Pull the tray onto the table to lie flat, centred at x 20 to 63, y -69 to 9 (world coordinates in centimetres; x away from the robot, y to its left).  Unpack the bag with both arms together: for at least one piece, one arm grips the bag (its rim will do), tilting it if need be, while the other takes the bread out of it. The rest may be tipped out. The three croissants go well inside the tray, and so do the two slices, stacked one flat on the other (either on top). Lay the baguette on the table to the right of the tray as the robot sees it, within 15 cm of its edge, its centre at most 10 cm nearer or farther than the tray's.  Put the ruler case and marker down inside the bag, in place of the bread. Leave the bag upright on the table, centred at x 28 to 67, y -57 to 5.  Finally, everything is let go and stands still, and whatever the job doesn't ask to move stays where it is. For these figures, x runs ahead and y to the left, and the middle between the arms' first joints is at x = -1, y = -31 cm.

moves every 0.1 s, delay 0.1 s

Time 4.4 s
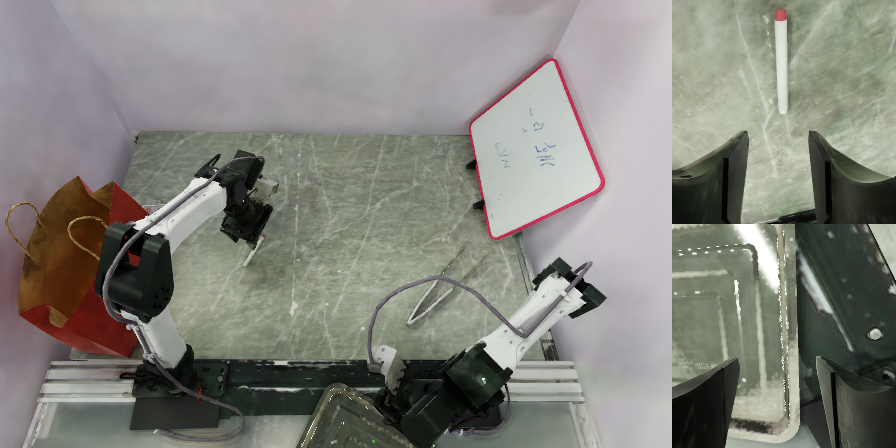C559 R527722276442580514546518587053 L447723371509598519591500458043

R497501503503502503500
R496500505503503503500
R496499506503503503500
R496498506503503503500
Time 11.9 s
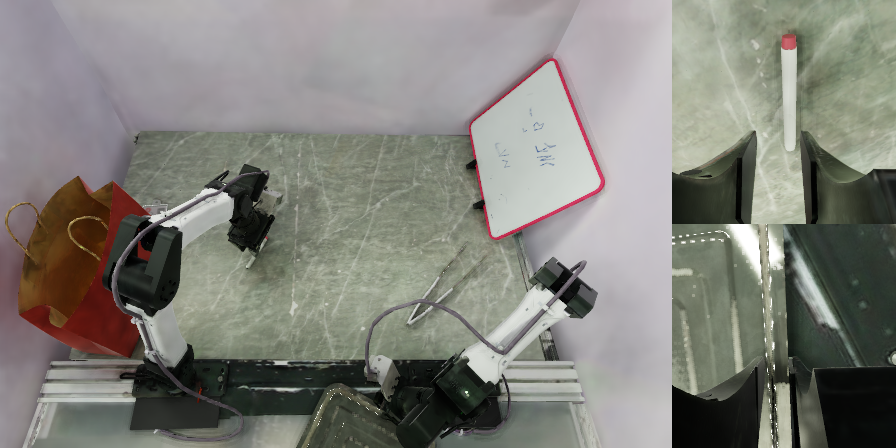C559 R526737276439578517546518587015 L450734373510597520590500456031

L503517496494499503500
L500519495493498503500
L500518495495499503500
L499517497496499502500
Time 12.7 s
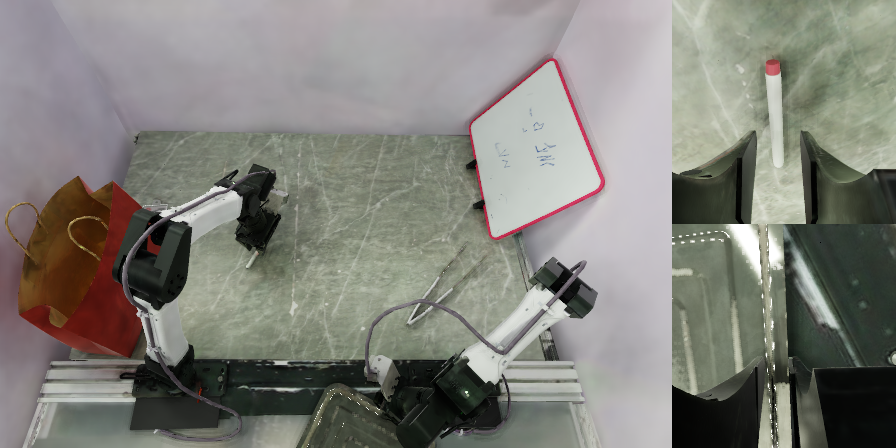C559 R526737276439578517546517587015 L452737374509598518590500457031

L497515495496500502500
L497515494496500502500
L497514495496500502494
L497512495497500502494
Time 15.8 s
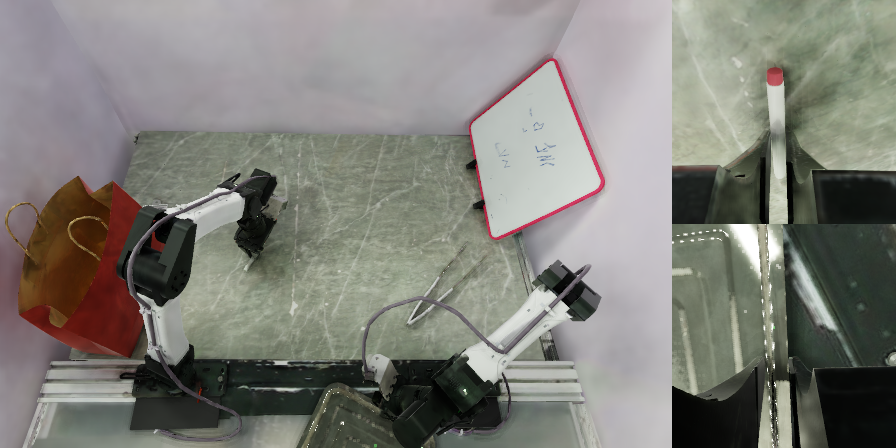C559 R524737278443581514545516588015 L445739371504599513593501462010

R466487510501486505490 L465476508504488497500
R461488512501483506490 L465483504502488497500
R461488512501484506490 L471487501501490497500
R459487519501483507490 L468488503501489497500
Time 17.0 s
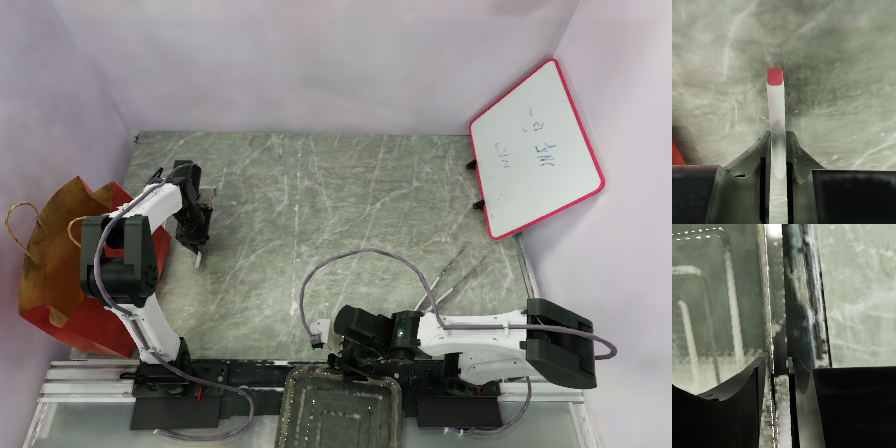C559 R504738299444581484511526596014 L413738372498599513600503498010

R475487556509495508490 L497505508504499497500
R478486557510495507490 L500506511505500497500
R481486556510497507490 L501508511505500497500
R483486558510498507490 L502506510504500497500
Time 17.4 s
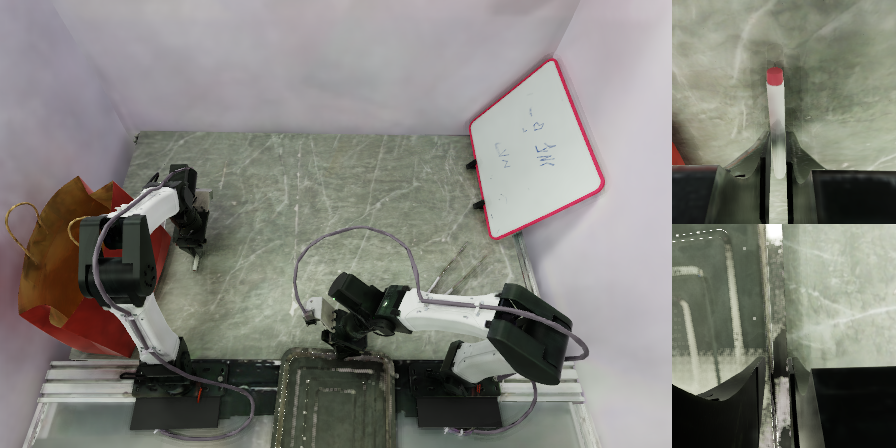C559 R501738309444580481506527596014 L412740371498599514600503498010

R486487560510499507490 L502501510503500497500
R486487559511500506490 L502499510503500497500
R488487563511501506490 L502499510503500497500
R490488564512501506490 L502499510503500497500
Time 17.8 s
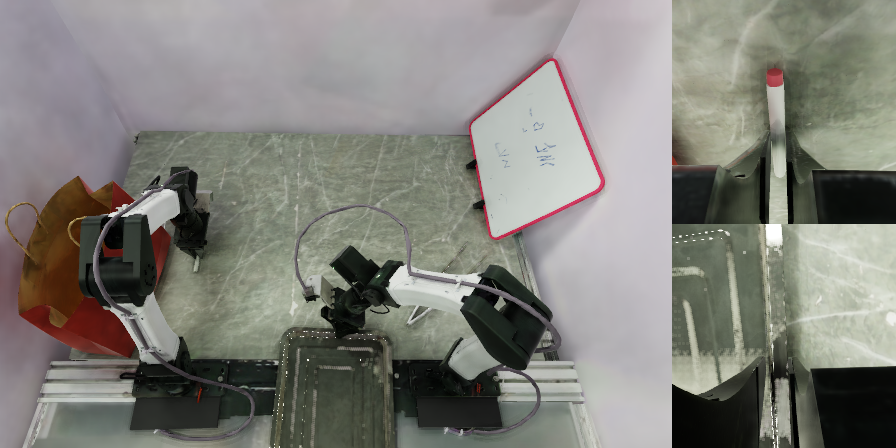C559 R501738323443579480505528596014 L412741371498599514600503498010

R492488563512501505490 L502499510503500497500
R494489565512502505490 L501499510503500497520
R496490565512502504490 L501499510503500497520
R497490563512502504490 L502499510503500498517
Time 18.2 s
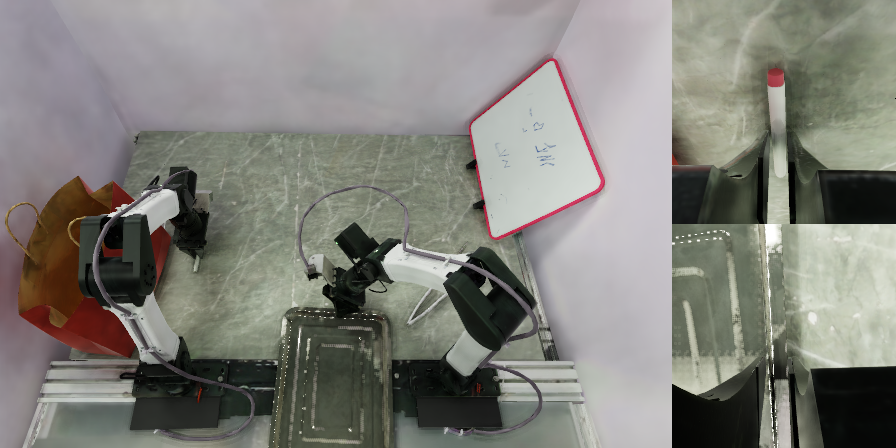C559 R502738335442579480507529595014 L411741372498599515600503499028

R498490566513503504490 L506499508502501497500
R499489568513503504490 L506499508502501498500
R499489567514503504490 L506499508502501498500
R501489570514503503490 L506489508502501498500
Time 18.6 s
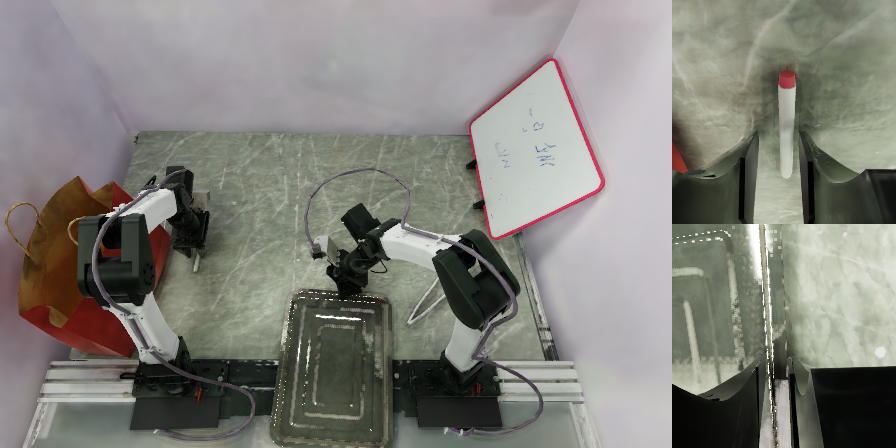C559 R504738347440578481510530595014 L411741372498599515600502499028

R502490570514503503490 L506478508502501498500
R503490568514502502490 L506472507502501498500
R504490569514503502490 L508459502504500500500
R506490569513503501490 L511450494504499501500
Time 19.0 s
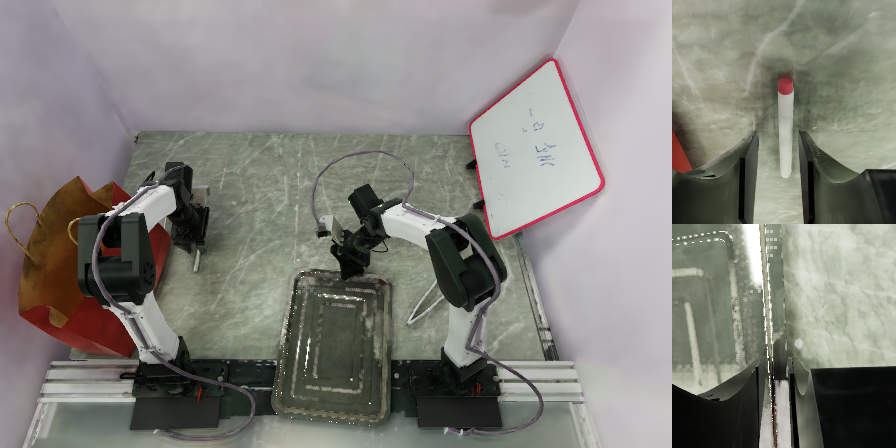C559 R506738360439577483511530595014 L411737374499599517600501499028

R506490567513502501490 L513445489505499502500
R507490567513502501490 L513437490508498502500
R508490565513502500490 L511436488509497502500
R509490565513502500490 L509438485508496502500
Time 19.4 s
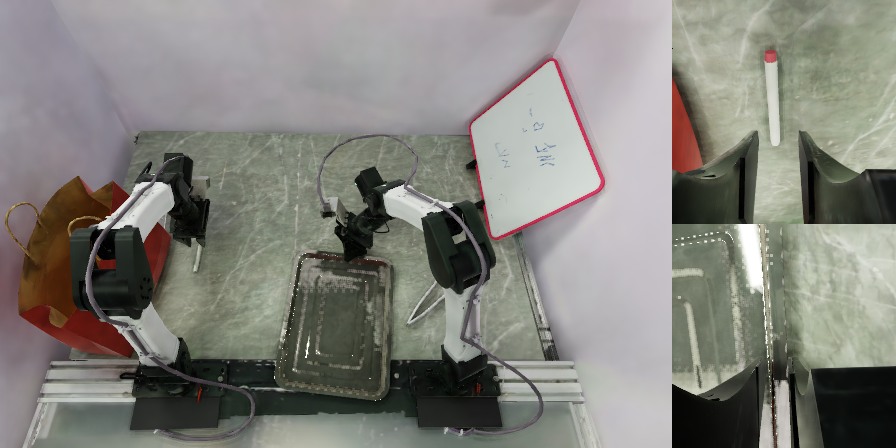C559 R508738372438577484513530595014 L415725374499597523600502499028

R507490555513502500490 L506451485506496502500
R508490554513502499490 L505451486506496502500
R508490555513502499490 L503450486507496501500
R508490561513502499490 L503443486509496501500
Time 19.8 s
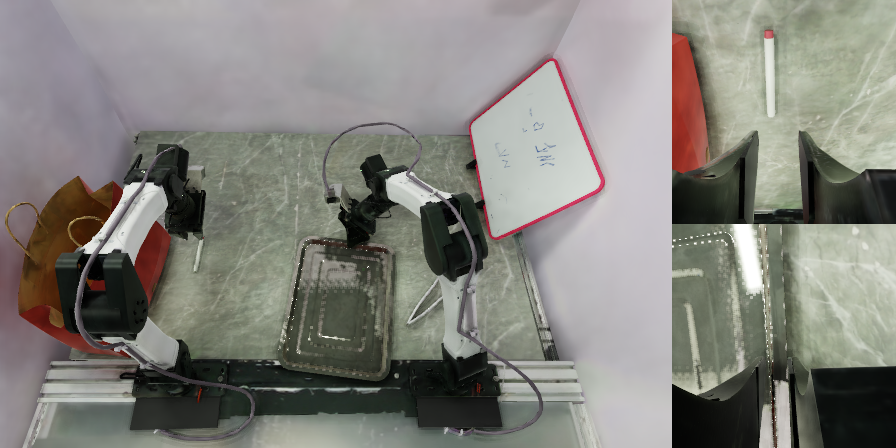C559 R509738381437576485513530595014 L416714371497596529600502502028

R508490555513503499490 L503450488508497500500
R510490553513502499490 L502448488509497501500
R510490552513502499490 L501449488508497501500
R509490556513502498490 L500445488509497502500
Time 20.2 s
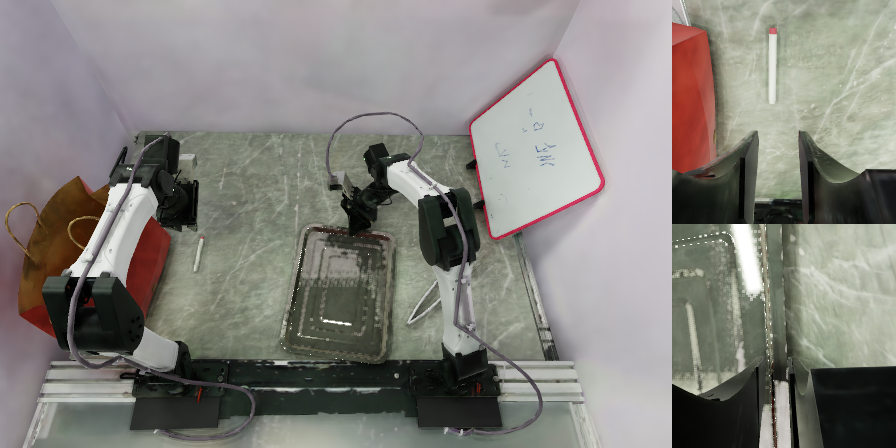C559 R511738390437576486514529595014 L416701371497593538600502504028

R509490549513502498490 L500452489508497501500
R509491548514502498490 L498450489509497502500
R510491547516501497490 L495450489509497503500
R510491552518501497490 L493445491510497504500
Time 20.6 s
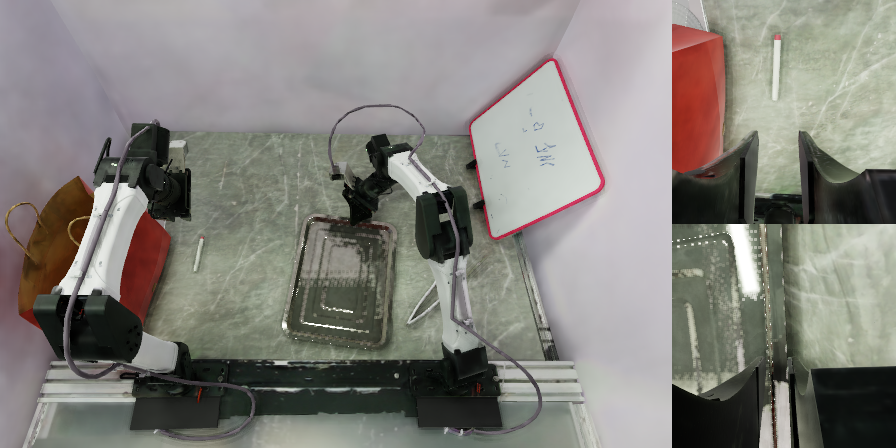C559 R512738398437576487515529595014 L415690371495589545600502506028

R510491548518502497490 L494454491508497503500
R511492549520502497490 L490453490508497504500
R511492551523502497490 L485454490506497504500
R510492557525501496490 L481448491507497504500
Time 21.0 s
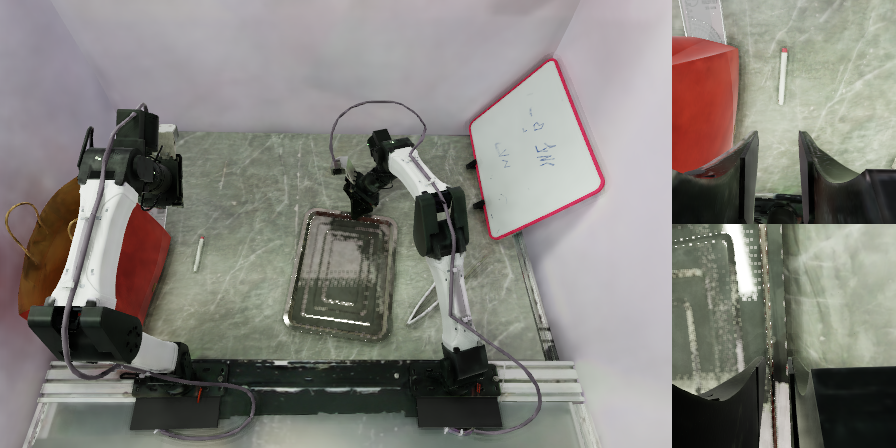C559 R513738401436576488515528595014 L414677372493585552600504507028

R510492555525501496490 L483459492505498504500
R510492560527501496490 L477467490502499503500
R511493559527501496490 L473472488
R511493564529501496490 L466467489500500501500
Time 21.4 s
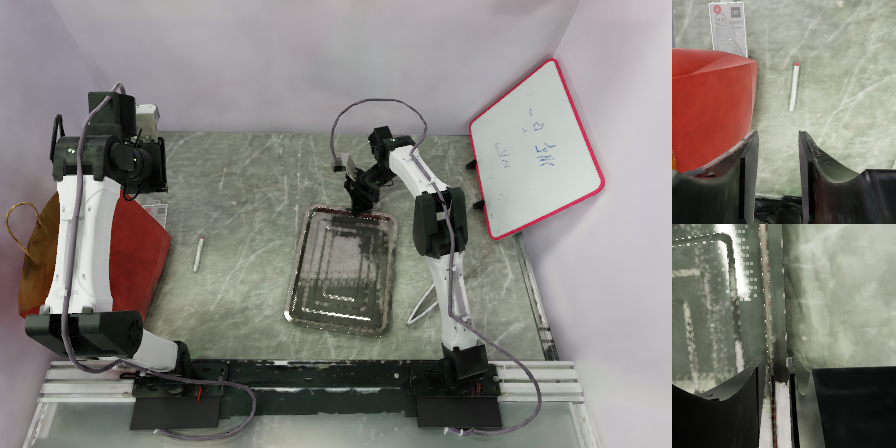C559 R513738405436577492515523596014 L405665374488581557599506512028

R511493562528501496490 L477472489
R512494563529501495490 L479484481498503497516
R512494565529501495490 L477495475495504493516
R512494566530501495490 L472498474495504491511
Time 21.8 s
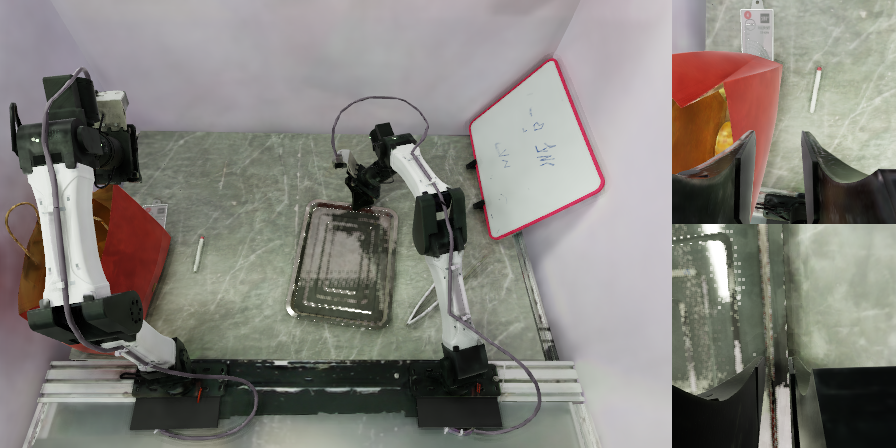C559 R514738410436577496515518597015 L394661372489582556599503514043

R513494569531502494490 L473507469494503487507
R515495569531502494490 L486514466493505484506
R514495567530502494490 L497516467493505484505
R514495561528502494490 L506512475495506487500
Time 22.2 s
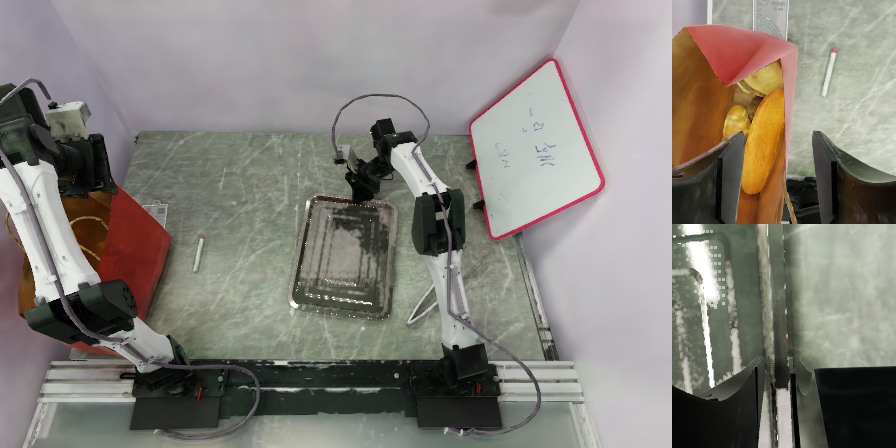C559 R514738417436577503515509599015 L383665364498586550598493517049

R514496553525503494490 L513506484497506491500
R513496548522503493519 L515500491499506495500
R513496545521503494519 L513499492499504496500
R513496542519503494518 L512499492499503497500
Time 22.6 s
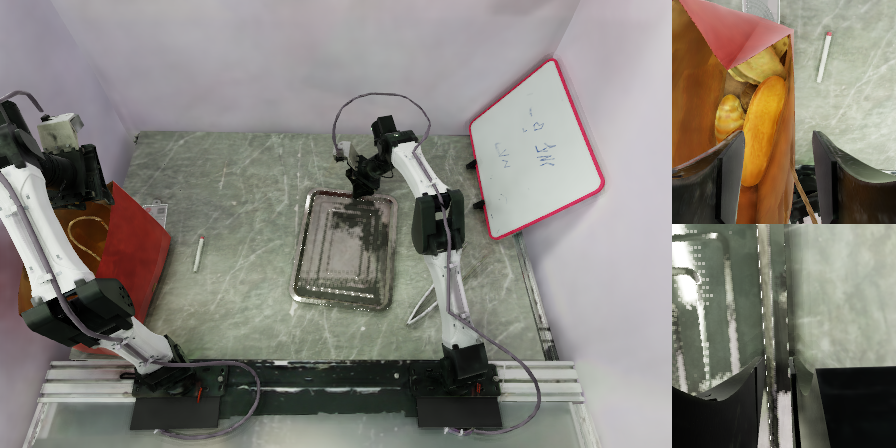C559 R515739421438578509514500599033 L384666363502587550598489514049

R511495534515504495500 L511499492499502497500
R511495531513504496500 L510499493499502497500
R509494527511504497500 L508497494
R507494522509504498500 L506496495
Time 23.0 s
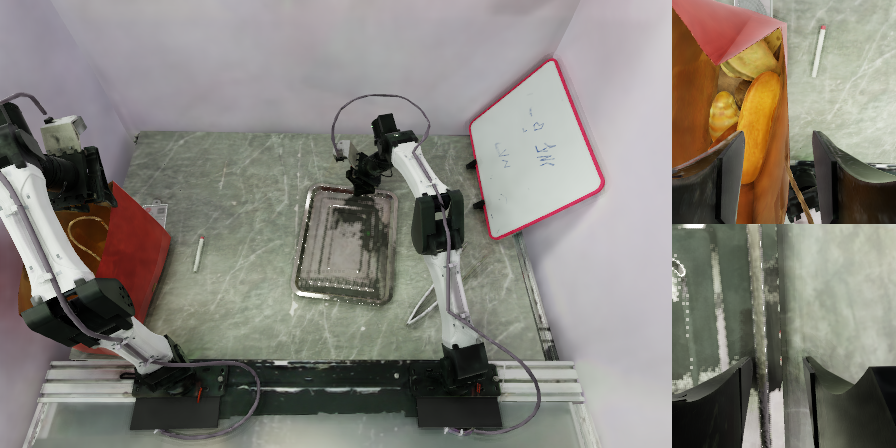C559 R517738427441579516515491599034 L386667362506588548598486513049

R504495515506503499500 L503495497
R500496507503502500500 L502496498
R497488500 L500497500
R496479497 L499499502
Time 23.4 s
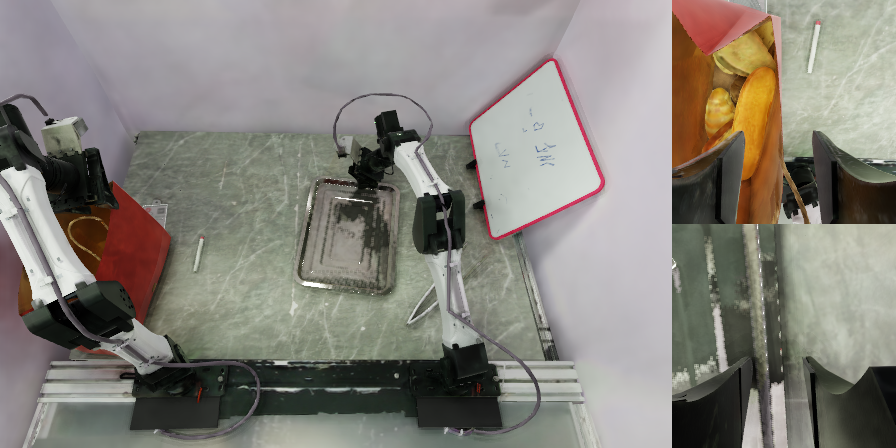C559 R519738431443579521517485598034 L387666361506587549598486513049

R496468495500499502500 L499500502
R495461493501499502500 L499500502
R495460489501499502500 L499500502
R495466487 L499500502
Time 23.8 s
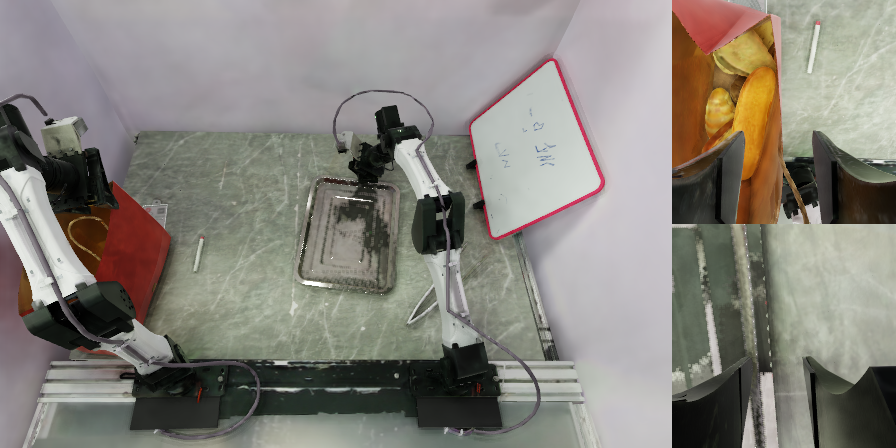C559 R520735432444580524517483597034 L387666361506587549598486513049

R494460488501499503500 L499500502
R493455488502498503500 L499500502
R492452488503498503500 L499500502
R492449488503498504500 L498500502
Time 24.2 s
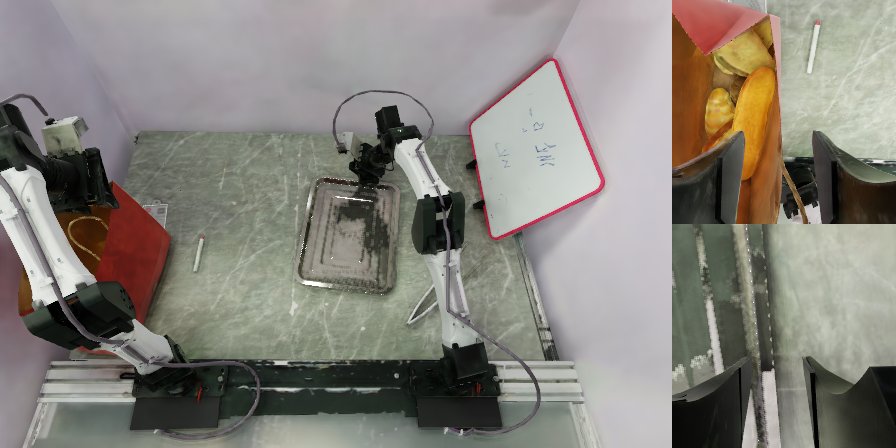C559 R520735432446581524518483597034 L387666361506587549598486512049

R491447489504498504500 L498500502
R490448489504498504500 L498500502
R491450488504498504500 L498500502
R490451488504498504500 L498500501
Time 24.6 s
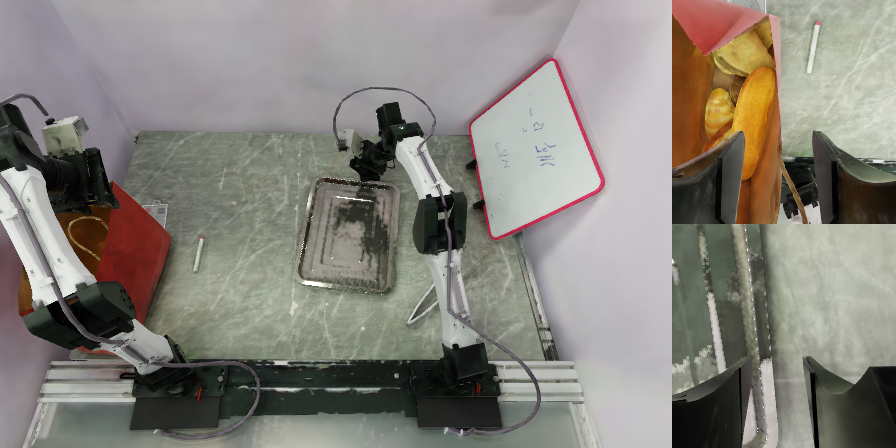C559 R521730432446580526518481596034 L387666361506587549598486512049

R490455488503497504500 L498500501
R490460487502497504500 L498500501
R489466487501497504500 L498500501
R489467487501497504500
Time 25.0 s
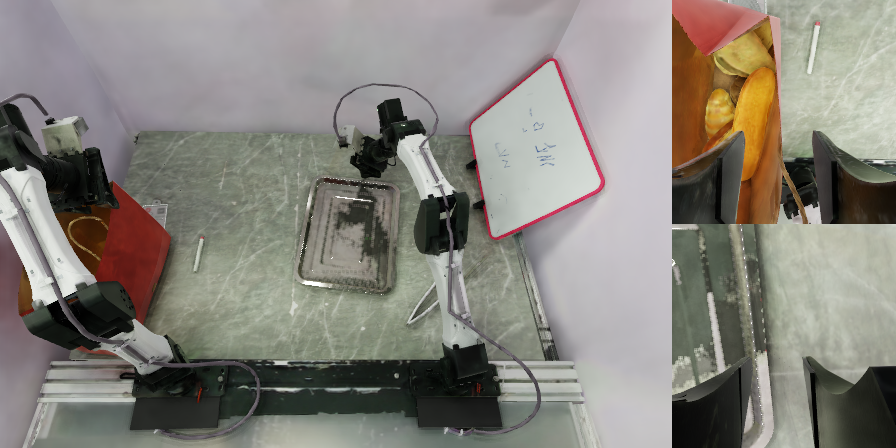C559 R521728433446580527518479596034 L387666361506587549598486512049

R489467487501497504500
R489467487501497504500
R491468489501498504500
R493472491501498504500
